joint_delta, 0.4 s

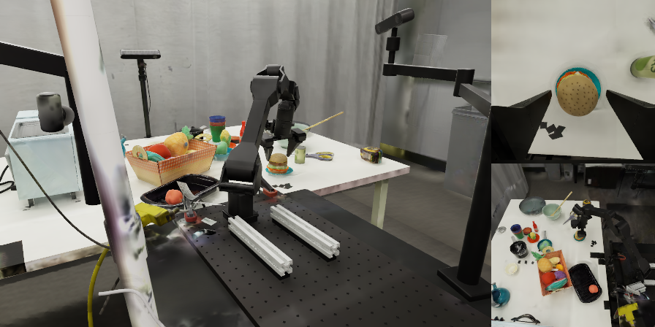R joints -48 143 119 -59 -9 -49, 361 -356 63, 19 2 -98, 4 -100 -1, 86. Camera -684 375 477, 82 -47 -33, -50 -87 -1

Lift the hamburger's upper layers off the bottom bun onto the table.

R498544498522488377499
